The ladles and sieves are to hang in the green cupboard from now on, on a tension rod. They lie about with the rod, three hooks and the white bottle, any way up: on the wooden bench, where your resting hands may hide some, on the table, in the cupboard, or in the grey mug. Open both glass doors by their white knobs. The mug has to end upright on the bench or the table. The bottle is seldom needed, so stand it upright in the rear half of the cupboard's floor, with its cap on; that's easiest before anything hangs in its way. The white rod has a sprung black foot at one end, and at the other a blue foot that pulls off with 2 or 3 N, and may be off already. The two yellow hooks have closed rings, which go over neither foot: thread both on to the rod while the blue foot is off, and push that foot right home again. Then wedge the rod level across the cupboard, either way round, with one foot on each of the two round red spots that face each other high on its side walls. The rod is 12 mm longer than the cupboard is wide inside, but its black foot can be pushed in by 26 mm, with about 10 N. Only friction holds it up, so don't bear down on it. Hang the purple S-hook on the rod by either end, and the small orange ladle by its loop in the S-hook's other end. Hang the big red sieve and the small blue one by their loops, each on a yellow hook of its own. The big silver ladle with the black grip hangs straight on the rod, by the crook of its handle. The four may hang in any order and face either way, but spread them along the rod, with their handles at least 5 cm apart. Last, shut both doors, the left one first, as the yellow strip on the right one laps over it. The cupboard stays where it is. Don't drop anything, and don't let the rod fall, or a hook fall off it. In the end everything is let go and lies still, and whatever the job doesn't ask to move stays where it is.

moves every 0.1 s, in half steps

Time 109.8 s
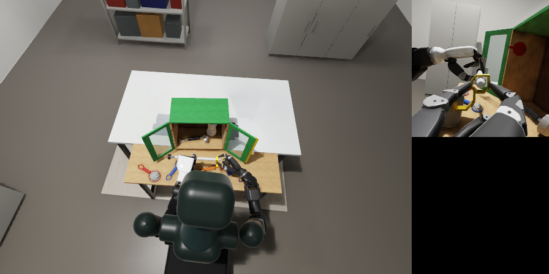C561 R527775365403478506509485598026e582804284 L494777371545555571500421561015e456811281

R436502506
R436502506
R440500505
R450500504
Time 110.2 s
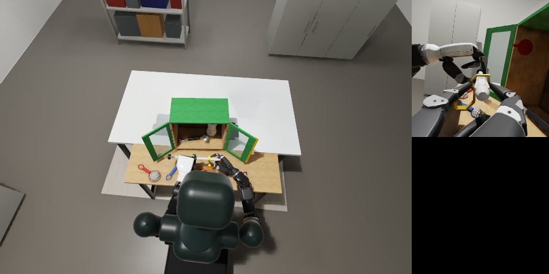C561 R515776366403478506509485598026e574806286 L494777371545555571500421561014e456811281

R460500504
R466502505
R472502506
R476500504
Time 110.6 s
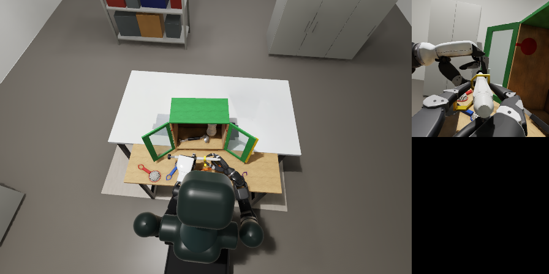C561 R510776366403477505509485598026e570807287 L494777371545555571500421561014e456811281

R480500504
R480502504
R480502504
R480500502
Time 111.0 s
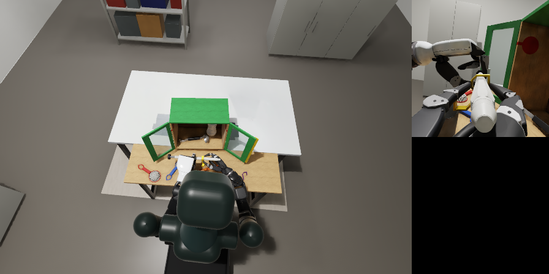C561 R507777367403477506509485598026e568807288 L494777371545555571500421561014e456811281

R488500501
R494500503
R496500502
R496500502
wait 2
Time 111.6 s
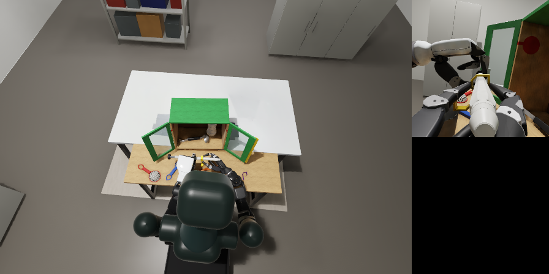C561 R506777367403477505509485598026e567807288 L494777371545555571500421561014e456811281

hold
hold
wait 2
R500500500500500500532
R500502500500500500532
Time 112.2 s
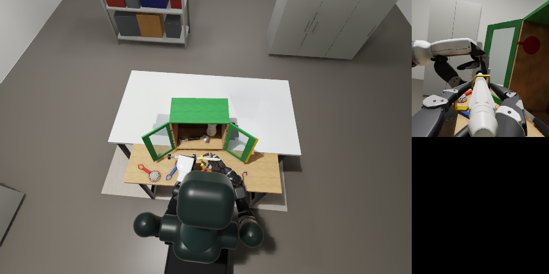C561 R506777367403478505509485598037e567807288 L494777371545555571500421561014e456811281

R500502500500500500519
R500500500500500500505
hold
hold
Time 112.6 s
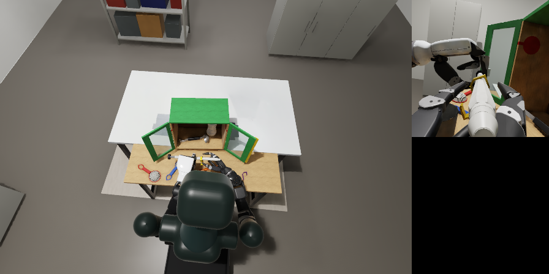C561 R506777367403478505509485598047e567807288 L494777371545555571500421561014e456811281

hold
R512500499
R522500498
R544502496
R564502494
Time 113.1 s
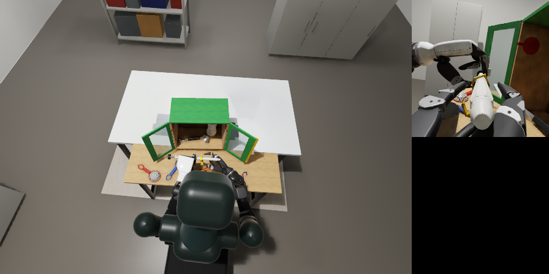C561 R510776367403477504508485599047e571806288 L494777371545555571500421561014e456811281

R576498493503500486495
R578496491504500474495
R573484487507498465500
R565480486509494461500
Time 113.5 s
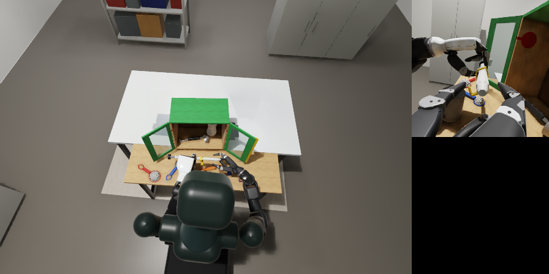C561 R522776365400494503504482598047e584802288 L494777371545555571500421561014e456811281

R553474481513492461500
R545474482515492461500
R534476479517490462500
R530480479517488462500
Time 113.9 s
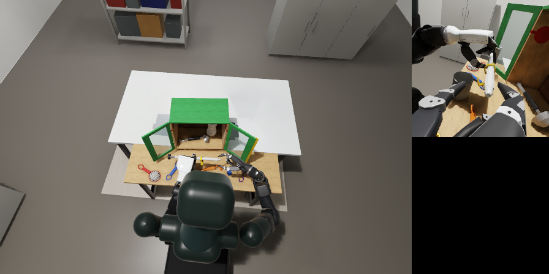C561 R530771361402518497492474596047e598794291 L494777371545555571500421561014e456811281

R522484478517486462500
R518486478517486462500
R512492477517484464500
R510496475517484464500
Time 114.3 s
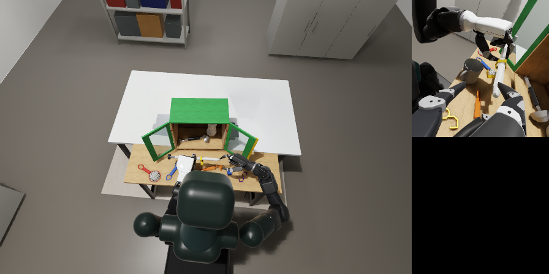C561 R532770357410542491476467591047e607785296 L494777371545555571500421561014e456811281

R506502477515482467500e540446525
R504506478515482467500e534448525
R506514479517482464500
R504516480517480466500
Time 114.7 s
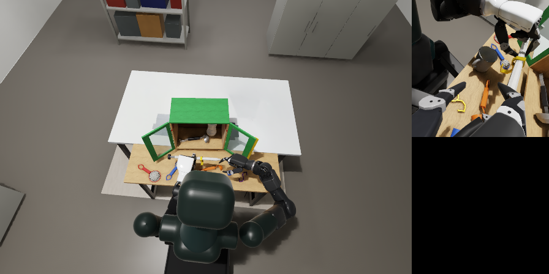C561 R533773352423562486457467584047e612777300 L494777371545555571500421561014e456811281

R502522480515480467500
R502528482513482467500
R503534484513482467500
R501538486513480467500e512458527
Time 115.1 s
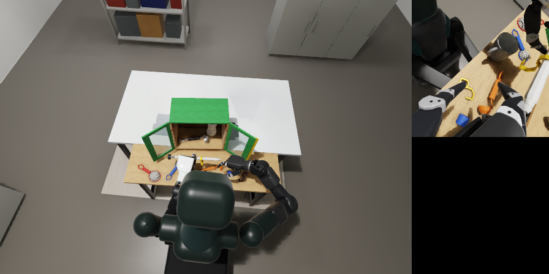C561 R533780349442579483440472575047e613772305 L494777371545555571500421561014e456811281

R499542486513480467500e511456529
R503542492515482467500
R501544494515480469500
R499550492513480469500
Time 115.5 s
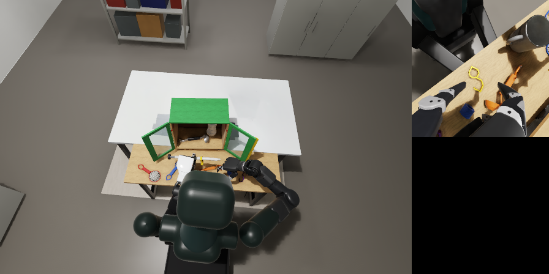C561 R534791348464592486426481565047e613766310 L494777371545555571500421561014e456811281

R491554491513480471500e489480531
R487554489514478473500e487478533
R493528495511486483500
R492522499509486487500
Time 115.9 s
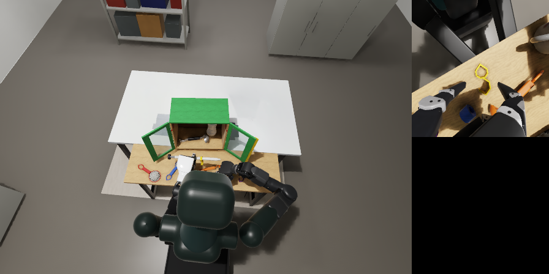C561 R533800347482598490417490555047e611764315 L494777371545555571500421561014e456811281

R492530499511486485500
R487534493509484485500e486490523
R489522493505490491500e494482519
R494512501507492491500
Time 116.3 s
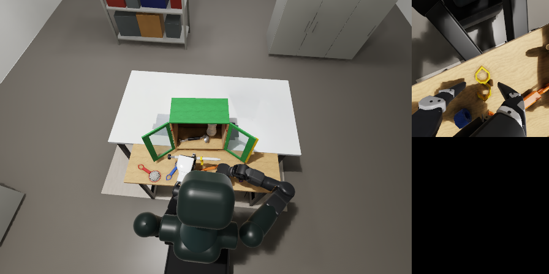C561 R531806346492599494412495547047e609763318 L494777371545555571500421561014e456811281

R494512505507494491500
R492512499505492493500
R493514495504492496500
R494514497504494496500
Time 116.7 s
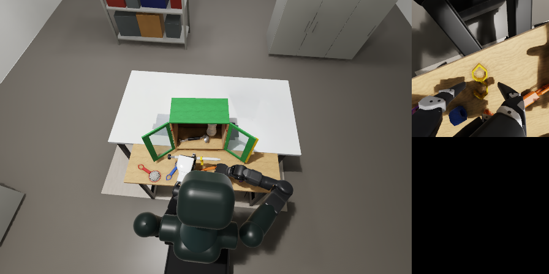C561 R530808347495600499410496543047e607763320 L494777371545555571500421561014e456811281

R493514495503494494500e493488513
R493516493503492494500e493486515
R496504500504496496500
R498498502
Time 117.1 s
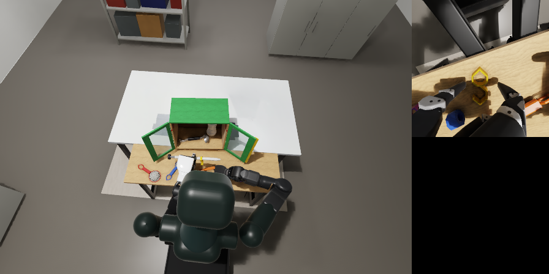C561 R529811346499600501408499540047e606762321 L494777371545555571500421561014e456811281

hold
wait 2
R502510500
R502522500
R502532496
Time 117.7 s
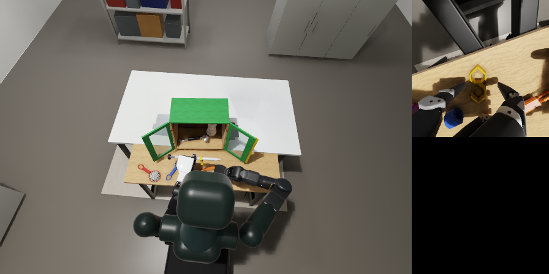C561 R529812347499600503408498540047e606763321 L494777371545555571500421561014e456811281

R503538494
R501534492
R501528494
R499516494498498500460
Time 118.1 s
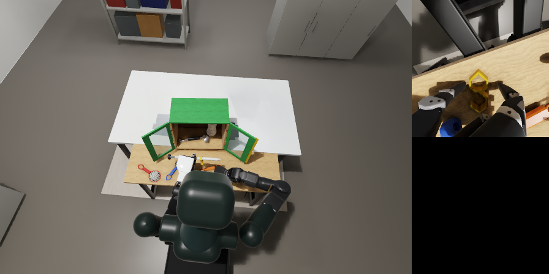C561 R530818347499600502408499540036e606765320 L494777371545555571500421561014e456811281

R500508496498500500460
R500504496498500502479
R502504496498500500479
R502504496498500500479
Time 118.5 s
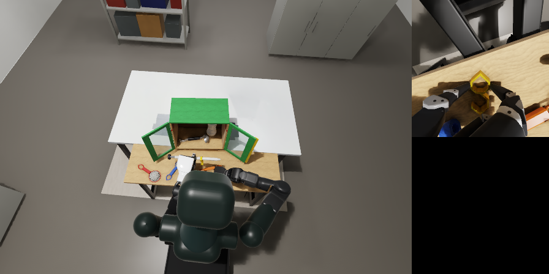C561 R529818347499600502408498540026e606765320 L494777371545555571500421561014e456811281

R502494496
R502484496
R502470498
R502458500
R503464508
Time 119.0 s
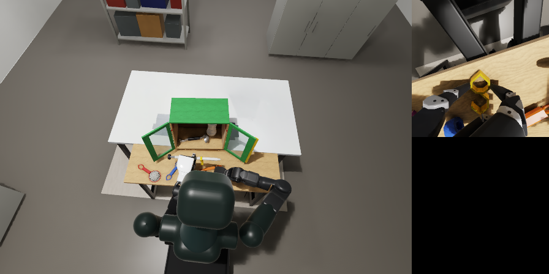C561 R529814345499600500408499539026e606764320 L494777371545555571500421561014e456811281

R503482508
R504494502
R502496500
R502496500
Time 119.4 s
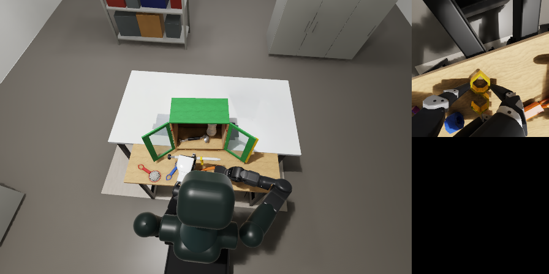C561 R529813345499600500408499539026e606763321 L494777371545555571500421561014e456811281

hold
hold
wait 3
R504494502497506506490
R506490501491512511490
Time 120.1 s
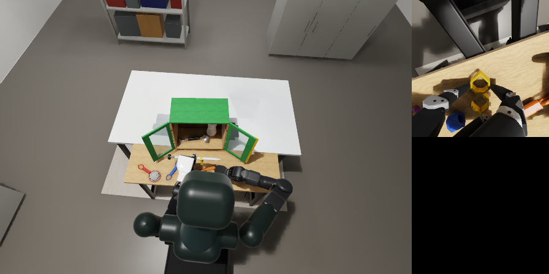C561 R530811346497600499409497541026e607762320 L494777371545555571500421561014e456811281

R512484503487520517490
R514484501484526522490
R520482504484528524490
R522482504484528524490
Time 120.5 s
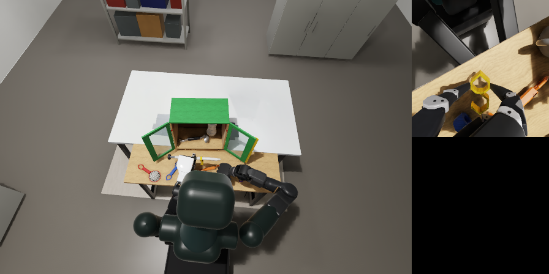C561 R531805346479597490418488555026e612762315 L494777371545555571500421561014e456811281

R523480506484528524490
R521478508484526526490
R521476510484526527490
R521476510484526527490
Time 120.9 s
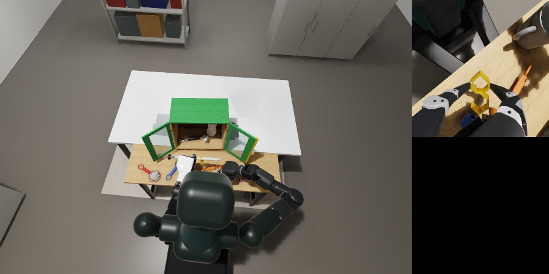C561 R533799348458590485432480570026e618762307 L494777371545555571500421561014e456811281

R523476510486526527490
R521474512486524527490
R521474512486524527490
R521474514489524529490
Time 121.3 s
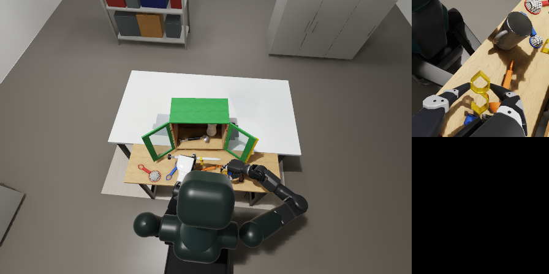C561 R536791350438577486449474582026e621763300 L494777371545555571500421561014e456811281

R521474514489524529490
R521476514489524529490
R519476514489524531490
R519476514489522531490
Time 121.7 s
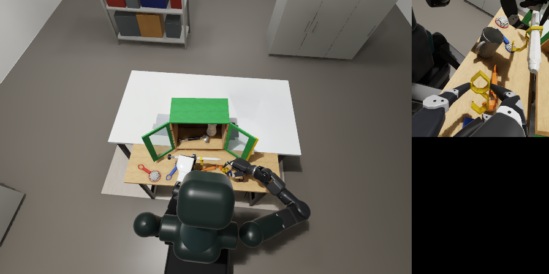C561 R538784354421561492469471591026e623765294 L494777371545555571500421561014e456811281

R518478517489520531490
R514478519489520533490
R510480519489520533490
R504484518489520535490
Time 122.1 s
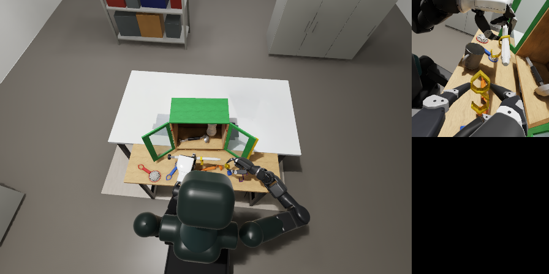C561 R541778358409541501489473596026e623769289 L494777371545555571500421561014e456811281

R496486520487518535490
R490490523487516537490
R488494521493512529490
R487500515494508519490
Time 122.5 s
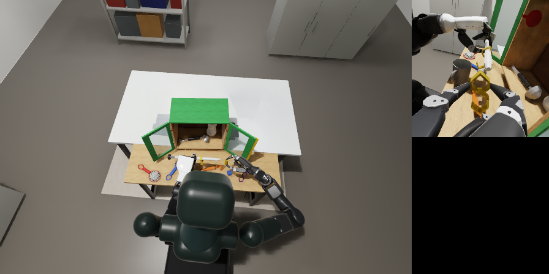C561 R539775362403522507502479598026e619776287 L494777371545555571500421561014e456811281

R487498511495504514490
R489496513497504512490
R491498513497506512490
R491498513497506514490e478528500
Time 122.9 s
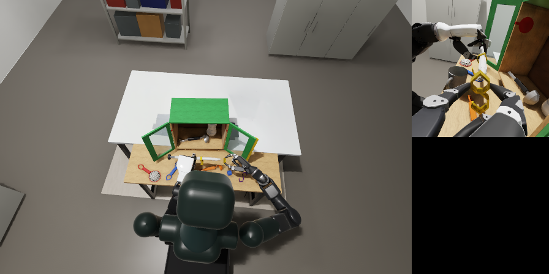C561 R537773364401514509507480598026e616779288 L494777371545555571500421561014e456811281

R495502509497504508490e482522498
R496506502
R498504500
R498504500
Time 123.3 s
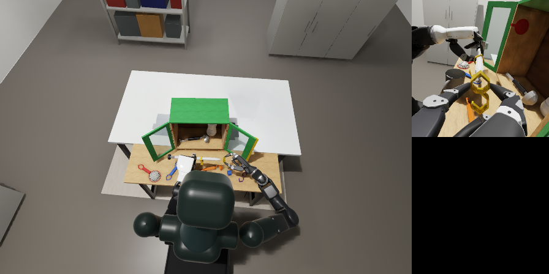C561 R537773365401512511508482598026e614781288 L494777371545555571500421561014e456811281

R498504500
hold
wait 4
R496498498
R490494497500500498490
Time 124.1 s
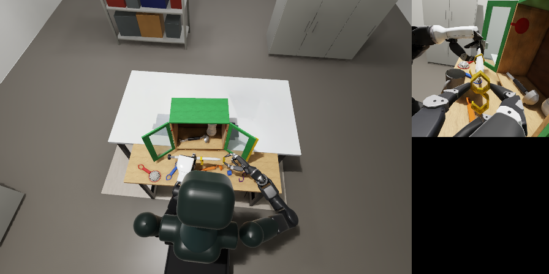C561 R537774365401512511509483598026e614782288 L494777371545555571500421561014e456811281

R482494498500500496490
R476494498501500494490
R472494502
R468494503
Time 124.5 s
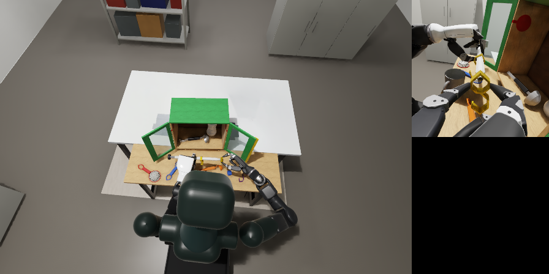C561 R533774365402515512509483598026e613782289 L494777371545555571500421561014e456811281

R466498503
R464498503
R474496502
R478494502e498494518
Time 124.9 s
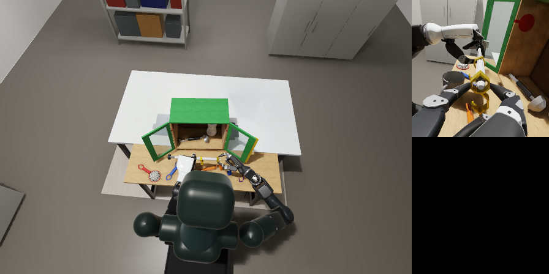C561 R528775365402514512509483598026e610784292 L494777371545555571500421561014e456811281

R480496502e502490518
R480496500
R484494501
R484496503
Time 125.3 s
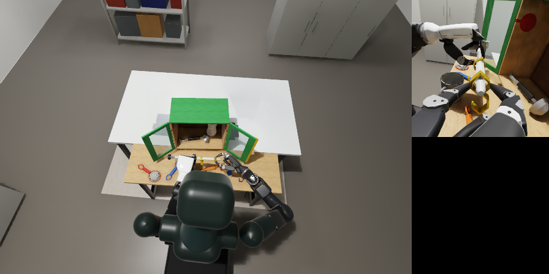C561 R525775366402514512509483598026e610783294 L494777371545555571500421561014e456811281

R482496502
R484496501
R490496501e503490514
R494496501e507488511
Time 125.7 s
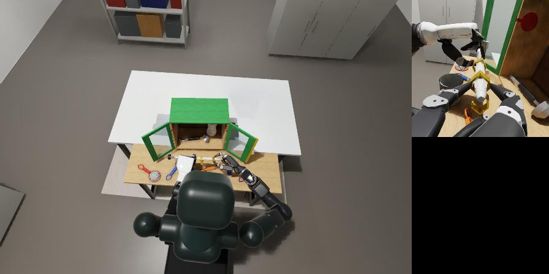C561 R522775366402514512509483598026e609784295 L494777371545555571500421561014e456811281

R500494500
R502494502
R500494500
R500494500
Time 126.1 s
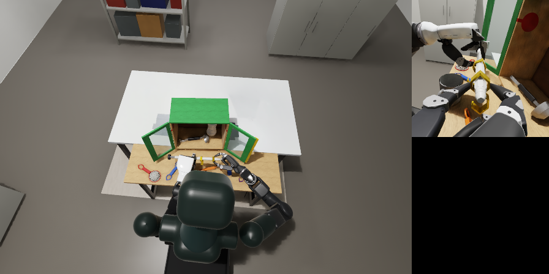C561 R522775366402515512509483598026e609783296 L494777371545555571500421561014e456811281

hold
hold
hold
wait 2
R500500500500498500532
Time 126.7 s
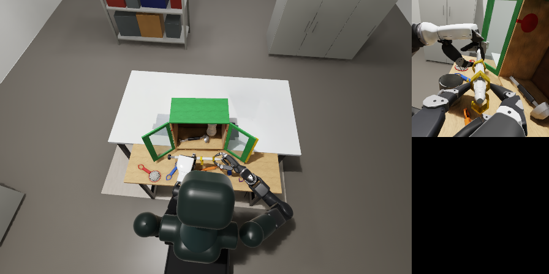C561 R522775366402514512509482598027e609782296 L494777371545555571500421561014e456811281

R500500500500498500532
R500502500500500500519
R500504500500500500506
hold
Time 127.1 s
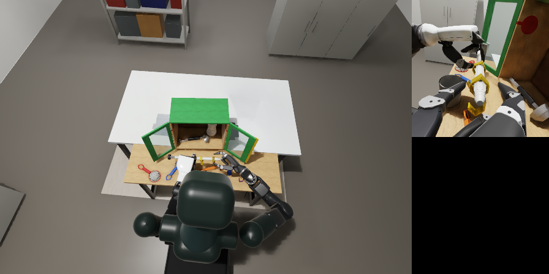C561 R522774366402514511509482598047e609782296 L494777371545555571500421561014e456811281

hold
hold
R510498497
R520494496
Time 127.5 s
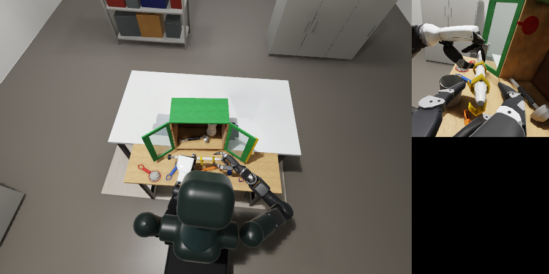C561 R523774365402514510508482598048e610782296 L494777371545555571500421561014e456811281

R542490496
R560488495
R573500487503502490494
R578512479506502481494
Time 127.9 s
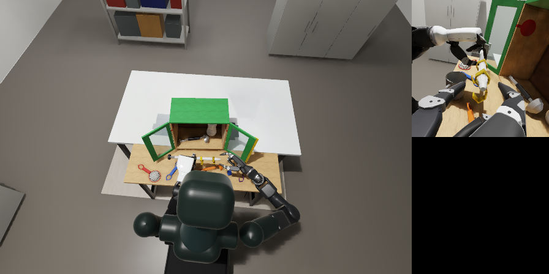C561 R532772363402516509506480598048e616777291 L494777371545555571500421561014e456811281

R570516478504502482500
R564530476506502475500
R562542470507500469500
R550534475504500476500
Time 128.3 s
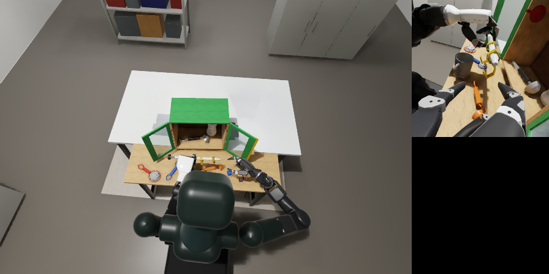C561 R543777358405531510502474597047e624770284 L494777371545555571500421561014e456811281

R546540480503500472500
R548550478507500465500
R535534485504500478500
R529538485502500476500
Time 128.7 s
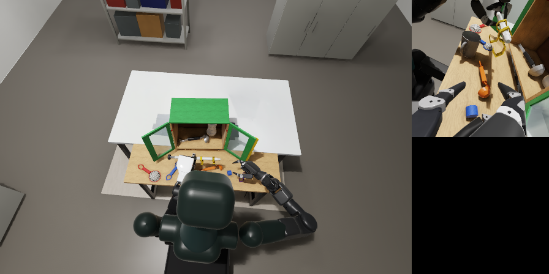C561 R551784356413547512497470595047e628764280 L494777371545555571500421561014e456811281

R529552485503500466500
R527560490503502464500
R522558494505500463500
R509558505505502465500
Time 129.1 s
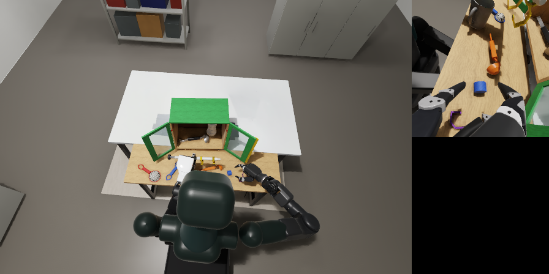C561 R556796354428568514489469594047e629762279 L494777371545555571500421561014e456811281

R501552514503504470500
R491532515502502480500
R485522513501502486500
R485520515499502488500
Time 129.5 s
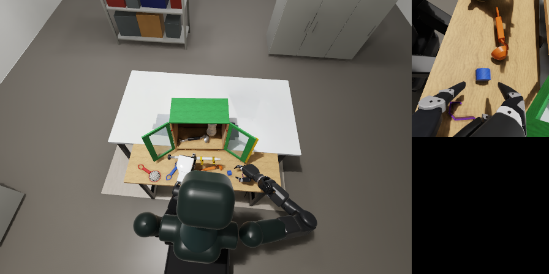C561 R557804356440578516487471595047e627764282 L494777371545555571500421561014e456811281

R485518513499502492500
R487514513501502494500
R489512509499500494500
R491510509499500494500
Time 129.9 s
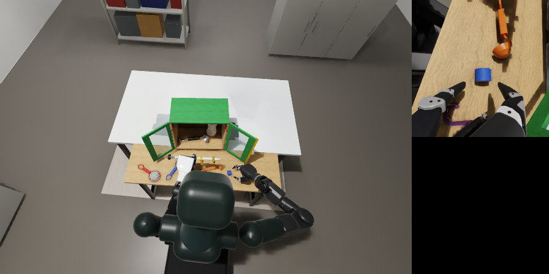C561 R555808358444581515487473595047e625766285 L494777371545555571500421561014e456811281

R493508511e487520507
R493510509500502496500e486522505
R493512509500504496500
R494510503
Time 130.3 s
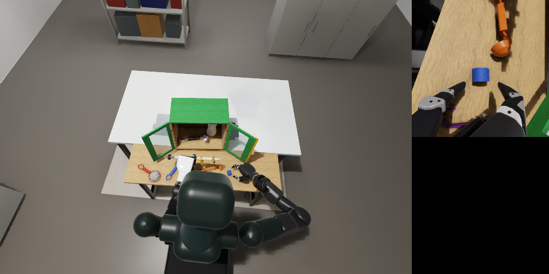C561 R554809359447583516487473595047e624769287 L494777371545555571500421561014e456811281

R496502502
hold
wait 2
R492512503500498500500
R486522505500496500500
